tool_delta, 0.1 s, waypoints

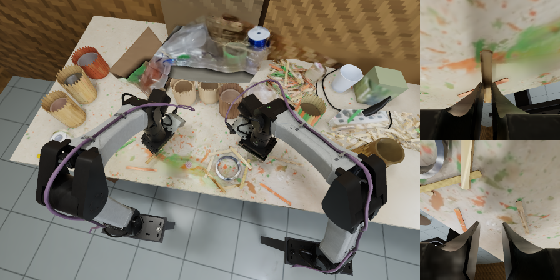R 187 678 227, 2 100 -4, 61 2 79, 29. L -200 696 251, 0 100 0, 77 0 -64, 10. Camera 747, 0 92 39, 100 0 0

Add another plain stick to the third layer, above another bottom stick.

R482526505498503490501 L530553490500500490490
